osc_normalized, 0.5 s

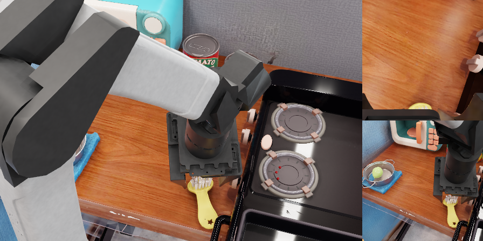R 269 -97 21, 38 15 -91, 38 -92 0, 52. Camera -166 -204 659, 64 21 -74, 31 -95 0

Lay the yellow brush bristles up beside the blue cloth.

[-0.011, 0.013, -0.009, 0.006, 0.012, -0.003, 0.08]
